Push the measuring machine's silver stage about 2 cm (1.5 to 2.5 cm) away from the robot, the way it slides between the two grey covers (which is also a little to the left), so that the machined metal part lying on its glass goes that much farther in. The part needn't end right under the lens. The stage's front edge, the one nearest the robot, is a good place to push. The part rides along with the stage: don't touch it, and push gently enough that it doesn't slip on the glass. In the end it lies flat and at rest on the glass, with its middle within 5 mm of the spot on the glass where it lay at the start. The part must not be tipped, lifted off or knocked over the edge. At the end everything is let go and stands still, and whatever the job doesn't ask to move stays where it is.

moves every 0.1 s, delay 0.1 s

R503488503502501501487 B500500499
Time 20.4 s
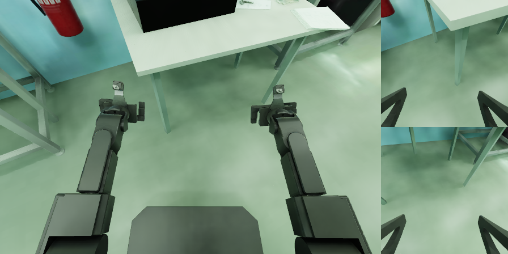C560 R575634349509555583599485500099e582609232 L443631350494552585599513500099e435609232

R505477505504501501487 L498498502
R510459510508502502471 L498498502
R513447515510503502479
R516439518512503501468
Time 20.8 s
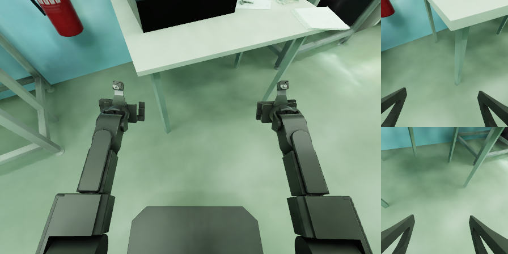C560 R576627350509553585599487497068e582609232 L443631350494552585599513500099e435609232

R516438518512503501480
R518441515511504501467
R516441515511503502479
R516440514511503502470
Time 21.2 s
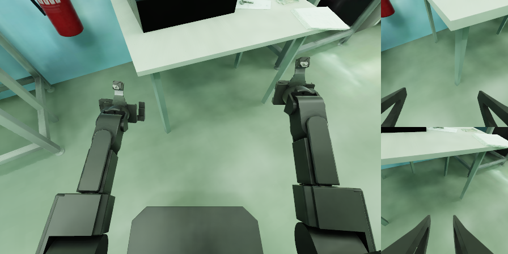C560 R580607356511542590599491492024e583608238 L443631350494552585599513500099e435609232

R518440514512504501482
R516441514512503501495
R515442513511503501500
R517441513511503501500
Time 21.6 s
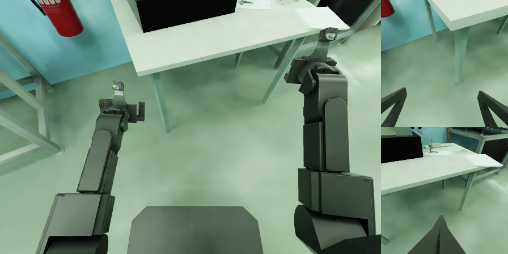C560 R585587361514531594599496487000e584606246 L443631350494552585599513500099e435609232

R516441513511503502500
R515450510509503501500
R512458508508503501500
R508476503504502500500
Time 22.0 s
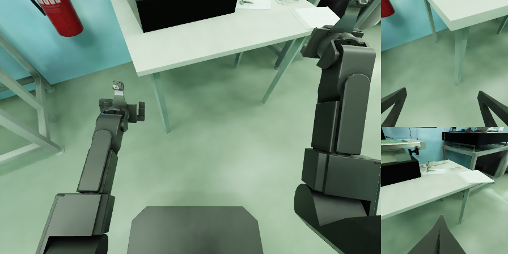C560 R589569366516521596599500483000e585603255 L443631350494552585599513500099e435609232

R505487501
R504494499
R504495499
R504494499
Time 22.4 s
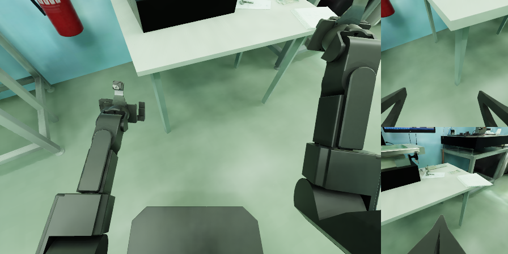C560 R590566367517519597598501482000e585602257 L443631350494552585599513500099e435609232

R504495499
R504495499
R503496500
R502497500
R500498500
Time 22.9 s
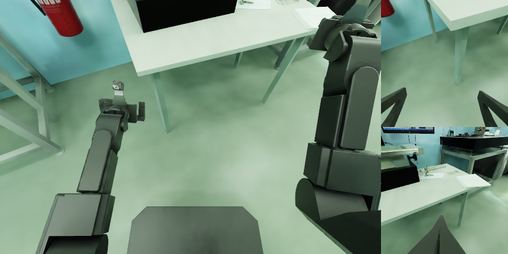C560 R591565366518519597598500482000e586602257 L443631350494552585599513500099e435609232

hold
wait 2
B503496504
B507492509
B510488513
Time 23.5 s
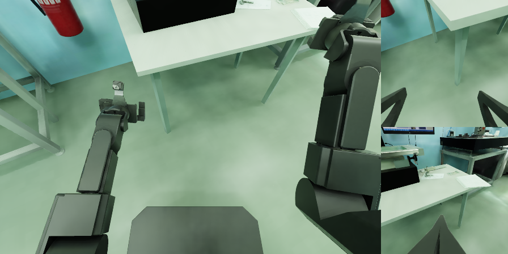C560 R591564366518519597598500482000e586602257 L443631350494552585599513500099e435609232

B512485515
B513484516
B513483517
B513484517
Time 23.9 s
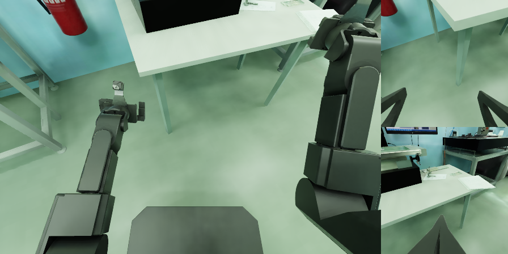C560 R591564366518519597598500482000e586602257 L443631350494552585599513500099e435609232

B513483517
B514484516
B514483516
B514483516
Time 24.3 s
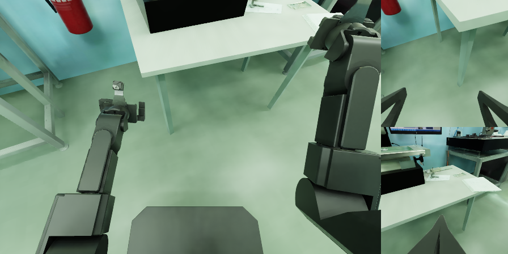C560 R591564366518519597598500482000e586602257 L443631350494552585599513500099e435609232

B513483516
B513483517
B513484517
B513484517
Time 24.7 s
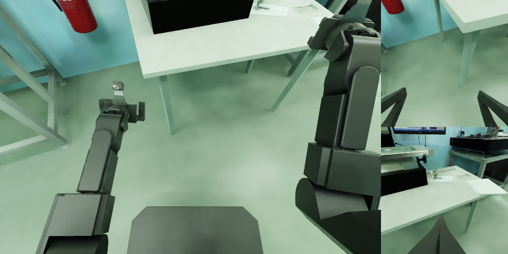C560 R591564366518519597598500482000e586602257 L443631350494552585599513500099e435609232

B513484516
B513484516
B513483516
B513483516
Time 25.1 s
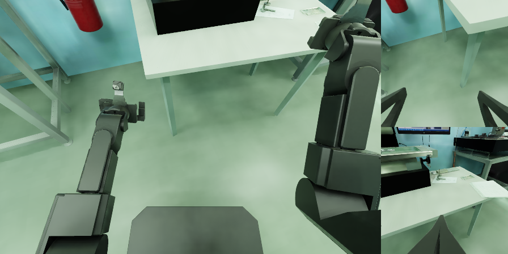C560 R591564366518519597598500482000e586602257 L443631350494552585599513500099e435609232

B513483516
B513483517
B513483516
B513483517
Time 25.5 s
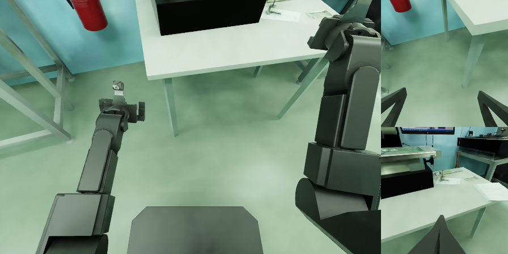C560 R591564366518519597598500482000e586602257 L443631350494552585599513500099e435609232

B513484517
B513484516
B513484516
B513483516
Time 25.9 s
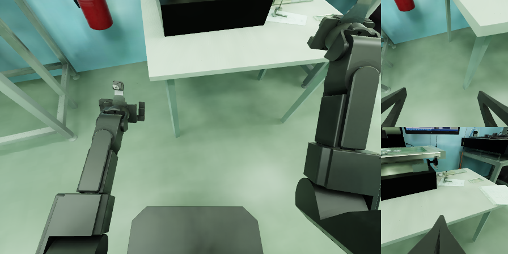C560 R591564366518519597598500482000e586602257 L443631350494552585599513500099e435609232

B513483516
B513483517
B513483517
B513483517
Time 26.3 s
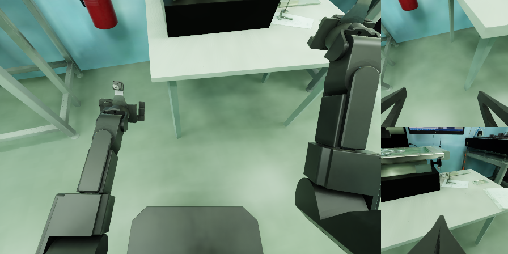C560 R591564366518519597598500482000e586602257 L443631350494552585599513500099e435609232

B513483516
B513483516
B513483516
B513483516
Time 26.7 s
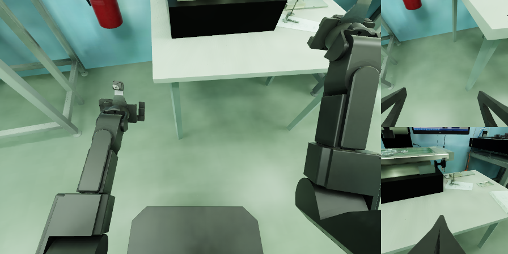C560 R591564366518519597598500482000e586602257 L443631350494552585599513500099e435609232

B513484516
B513484516
B513484516
B513483517
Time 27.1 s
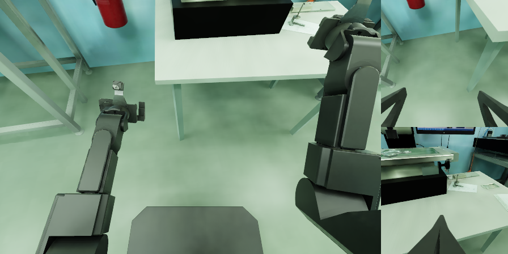C560 R591564366518519597598500482000e586602257 L443631350494552585599513500099e435609232

B513483517
B513483517
B513483516
B513483516
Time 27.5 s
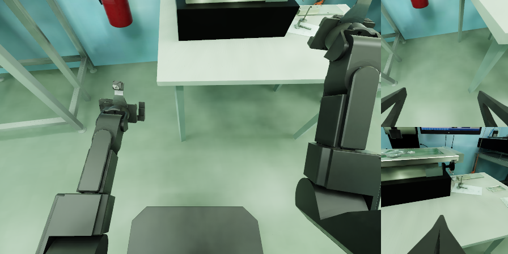C560 R591564366518519597598500482000e586602257 L443631350494552585599513500099e435609232

B513483516
B513483516
B513483517
B513483517
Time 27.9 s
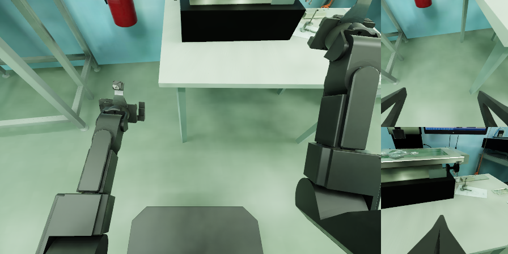C560 R591564366518519597598500482000e586602257 L443631350494552585599513500099e435609232

B513483516
B513483516
B513484516
B513484516
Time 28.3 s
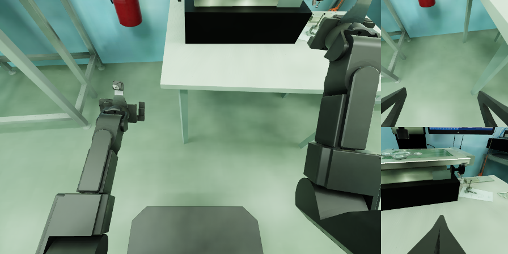C560 R591564366518519597598500482000e585602257 L443631350494552585599513500099e435609232

B512484516
B512483516
B512483517
B513483517
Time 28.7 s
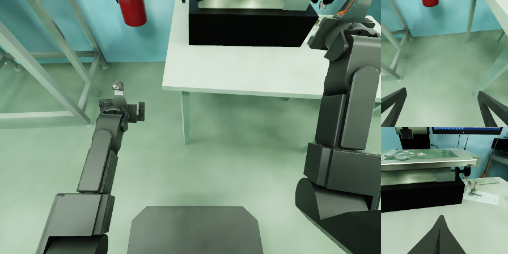C560 R591564366518519597598500482000e586602257 L443631350494552585599513500099e435609232

B513483517
B513483516
B513483516
B513483516
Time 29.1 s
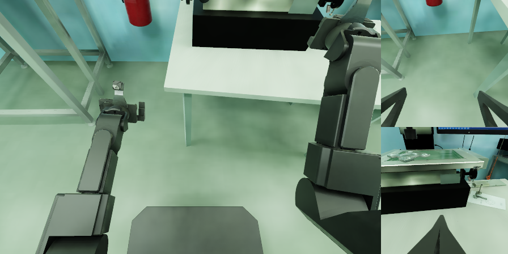C560 R591564366518519597598500482000e586602257 L443631350494552585599513500099e435609232

B513483516
B512483516
B512483517
B512483517
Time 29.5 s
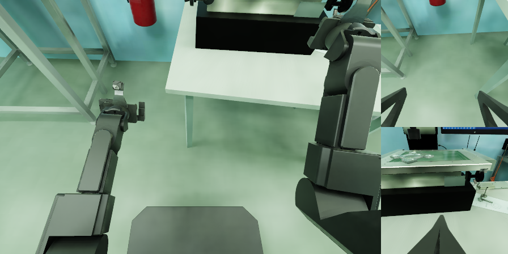C560 R591564366518519597598500482000e586602257 L443631350494552585599513500099e435609232

B512483516
B513483516
B513483516
B513483516
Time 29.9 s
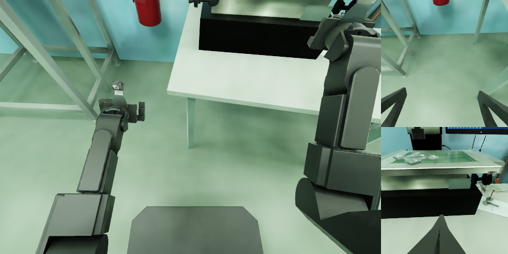C560 R591564366518519597598500482000e586602257 L443631350494552585599513500099e435609232

B509487512
B506491507
B503495503
hold
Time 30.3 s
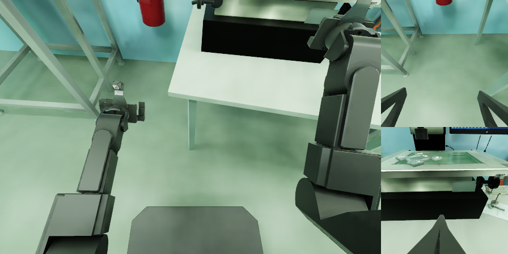C560 R591564366518519597598500482000e586602257 L443631350494552585599513500099e435609232

hold
hold
R500501515
R500502530501499500500
R500506541499498501500
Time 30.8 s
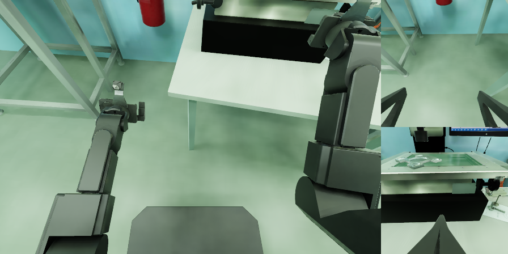C560 R591563369518516597598501482000e586601259 L443631350494552585599513500099e435609232

R498513542497498501500
R498515539497498501500
R497514539497498500500
R497514539497498500500
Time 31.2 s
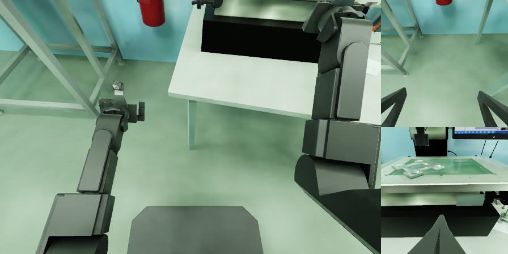C560 R592563384516515598599501483000e586595270 L443631350494552585599513500099e435609232

R497514538496498500500
R498514536496498501500
R498514533497498501500
R498513522497499500500
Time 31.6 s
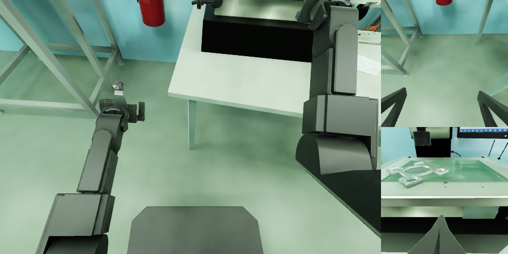C560 R592563398514515598599501486000e586588279 L443631350494552585599513500099e435609232

R498513515497500500500
R498511513
R498509513
R497507510
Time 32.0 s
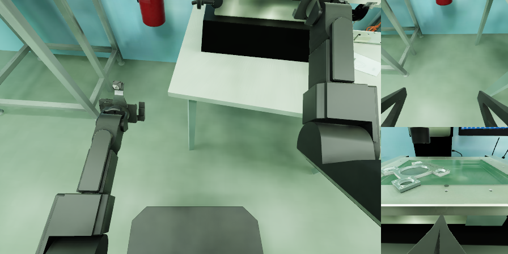C560 R592565404514516598599501486000e586584283 L443631350494552585599513500099e435609232

R497508508
R497508507
R496507506
R496506505
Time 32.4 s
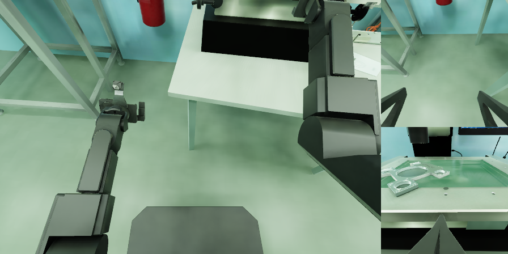C560 R593565406514516598599501485000e586582285 L443631350494552585599513500099e435609232

R496506504
R496506504
R496506505
R496506505
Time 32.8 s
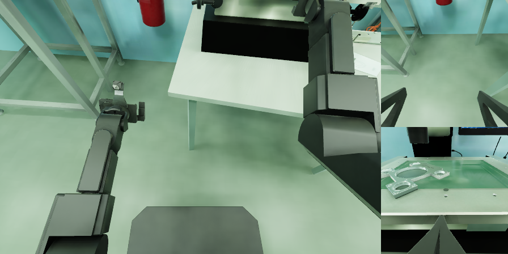C560 R593565407514516598599501485000e586581286 L443631350494552585599513500099e435609232

R496506506
R497506506
R497506506
R497506506
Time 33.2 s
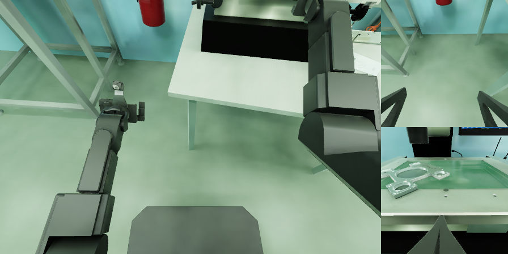C560 R593565408514516598599501485000e586581287 L443631350494552585599513500099e435609232

R497506506
R497506506
R497506506
R497506506
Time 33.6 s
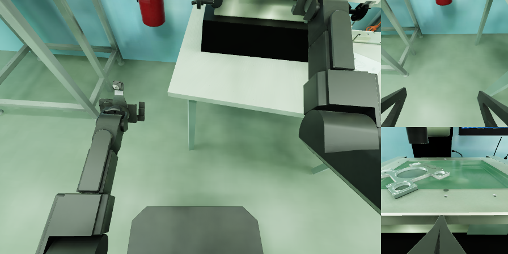C560 R593565409514516598599501485000e586580287 L443631350494552585599513500099e435609232

R497506506
R497506506
R497506506
R497506506
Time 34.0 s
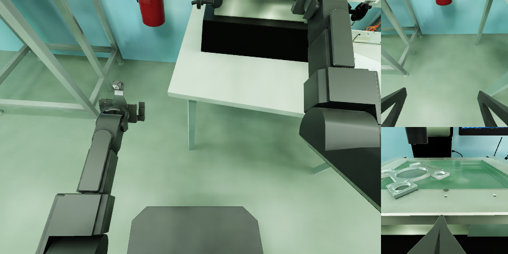C560 R593565410514516598599501485000e586579288 L443631350494552585599513500099e435609232

R497506506
R497506506
R497506506
R497506506
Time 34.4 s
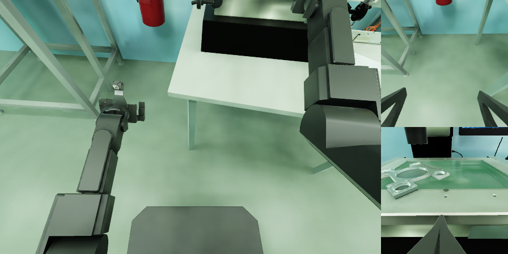C560 R593565411514516598599501485000e586578289 L443631350494552585599513500099e435609232

R496506505
R496506503
R496506502
R496506502
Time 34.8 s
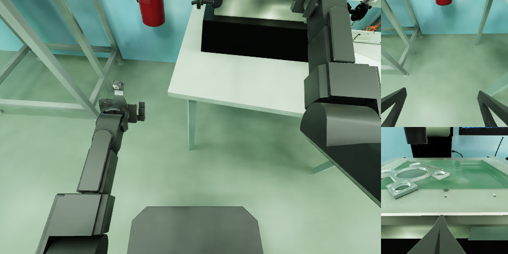C560 R594565412514516598599501485000e586577289 L443631350494552585599513500099e435609232

R496506502
R496506502
R496506502
R496506502
R495506492498499500514
R493506481498499500510
R492502473501499499540
R493509473500499500540
R496508477499500501540
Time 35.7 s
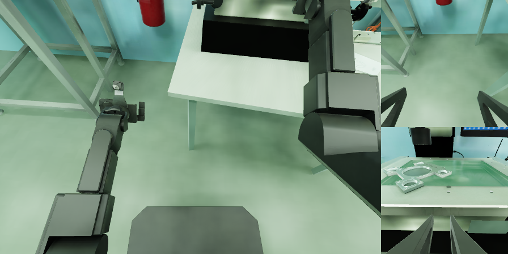C560 R592564407513516598599500486022e586581287 L443631350494552585599513500099e435609232

R498502483500500501540
R498501486501500501540
R498506487500500501530
R499509488499500501514
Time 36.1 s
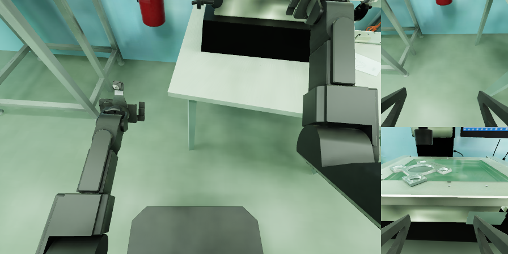C560 R591564400513516598599500487091e586586282 L443631350494552585599513500099e435609232

R499509489
R499507491
R500507491
R499508491
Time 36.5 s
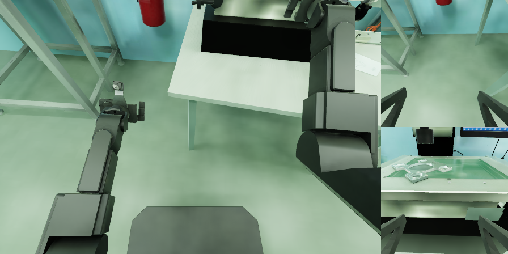C560 R590564398513516598599499487099e586588279 L443631350494552585599513500099e435609232

R499509491
R500509494
R500508496
R500508497
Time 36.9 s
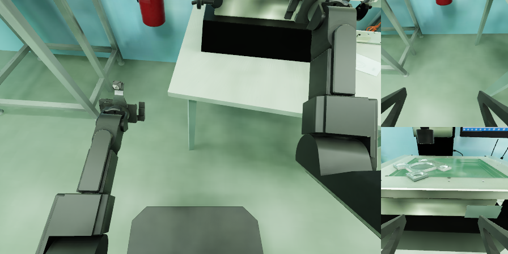C560 R590564396513516598599499487099e586589278 L443631350494552585599513500099e435609232

R500508497
R500508497
R500509497
R500507498
R499505499
R499501500
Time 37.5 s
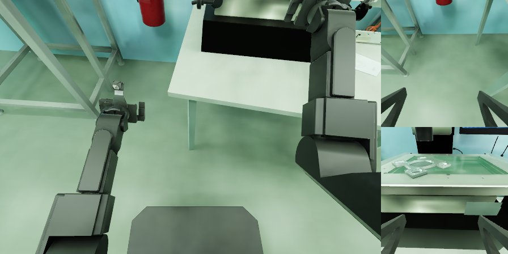C560 R590566395513517598599500487099e585589277 L443631350494552585599513500099e435609232

hold
hold
hold
hold
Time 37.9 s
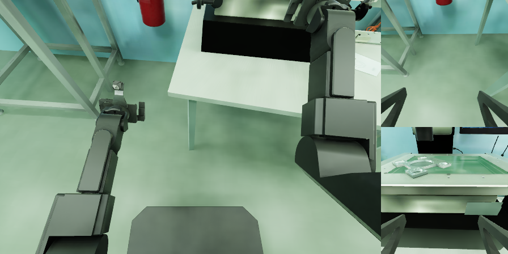C560 R590566395513517598599500487099e585589277 L443631350494552585599513500099e435609232

hold
hold
hold
hold
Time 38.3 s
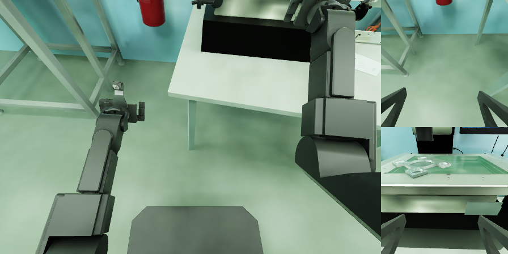C560 R590566395513517598599500487099e585590277 L443631350494552585599513500099e435609232

hold
hold
hold
hold
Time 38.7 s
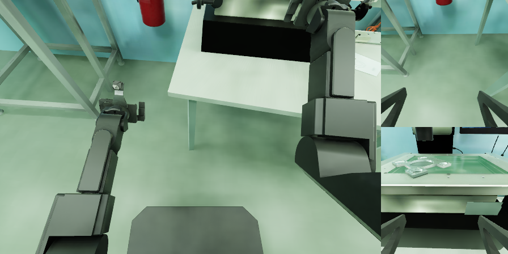C560 R590566395513517598599500487099e585590277 L443631350494552585599513500099e435609232

done
